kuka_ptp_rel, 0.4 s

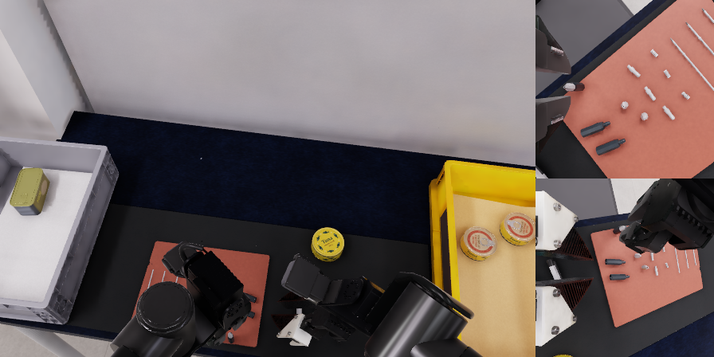R joints -38 -30 66 -90 -17 45 29, 464 3 83, 19 48 -86, 96 -27 7, 25. L joints -19 6 -27 -74 100 15 85, 413 101 64, 0 1 -100, 78 -62 -1, 25. Camera 167 -16 1001, 54 9 -83, 16 -99 0

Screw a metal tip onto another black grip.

R: PTP_REL {A1 -2.09, A2 9.33, A3 0.66, A4 11.24, A5 0.00, A6 -1.17, A7 1.38}
R: GRIP(25.7)
L: PTP_REL {A1 -8.77, A2 4.52, A3 -3.57, A4 9.65, A5 7.59, A6 1.83, A7 -6.49}
L: GRIP(26.2)
